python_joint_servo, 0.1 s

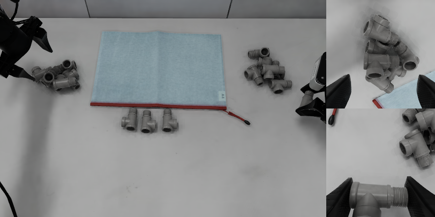R joints -17 117 -75 33 55 -107, 397 -327 62, 18 46 -87, 93 -38 -1, 54. L joints 5 124 -104 -14 68 -55, 467 298 99, 11 -21 -97, 89 -42 19, 72. Camera 38 -5 703, 46 1 -89, 2 -100 0
right.servo_j([-0.293, 2.045, -1.315, 0.577, 0.968, -1.859])
right.gripper.move(0.054)
left.servo_j([0.084, 2.167, -1.821, -0.243, 1.195, -0.952])
left.gripper.move(0.072)

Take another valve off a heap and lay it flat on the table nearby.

right.servo_j([-0.287, 2.054, -1.316, 0.574, 0.965, -1.837])
right.gripper.move(0.013)
left.servo_j([0.081, 2.179, -1.829, -0.238, 1.197, -0.926])
left.gripper.move(0.073)
